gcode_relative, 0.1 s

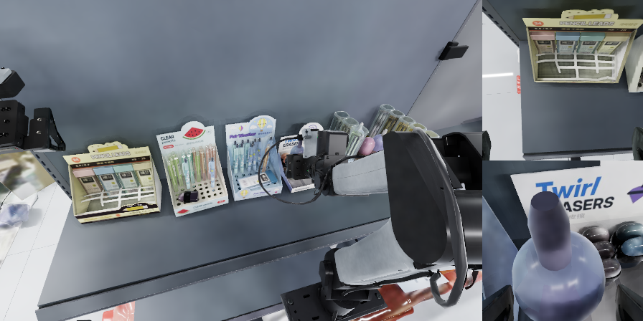R 348 -298 86, 83 -6 -55, -10 -99 -4, 70. L 281 272 317, 49 0 -87, -2 -100 -1, 98. Camera -83 -4 562, 70 -18 -69, -25 -97 0

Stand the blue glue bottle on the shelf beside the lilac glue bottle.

T1 G91 G1 X0.0 Y0.0 Z0.0 A-0.3 B-0.1 C-0.1 S70.0
